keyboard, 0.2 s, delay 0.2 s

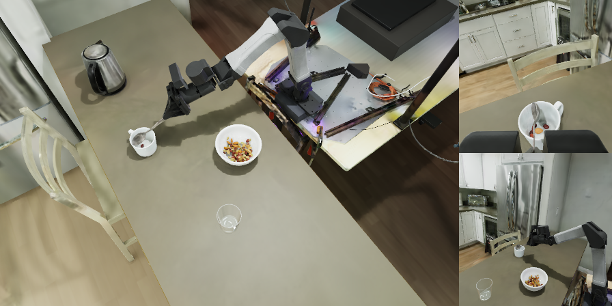R -216 937 691, -90 33 -30, -26 17 95, 1. Camera 1094, 0 86 51, 100 0 0

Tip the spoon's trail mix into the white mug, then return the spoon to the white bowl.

> a1 r1 i2 q1 x1
